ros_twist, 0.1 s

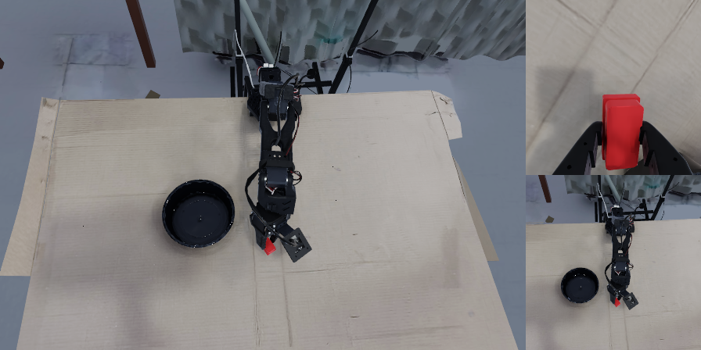R 326 -44 65, 42 -3 -91, 50 -83 26, 18. Camera 481 -110 702, -42 10 -90, 8 99 8

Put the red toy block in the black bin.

twist: {linear: {x: -0.059, y: -0.119, z: 0.048}, angular: {x: 0.05, y: 0.27, z: -0.36}}
gripper: {position: 0.000}
